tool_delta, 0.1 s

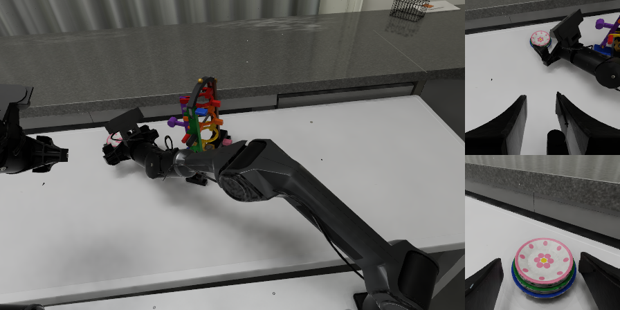R -317 543 629, -65 32 69, 72 -1 69, 76. L -331 356 383, -2 71 70, 100 6 -4, 31. Camera 582, -3 70 72, 100 4 0

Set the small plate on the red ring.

R494503506500498501499 L500500500500500500501
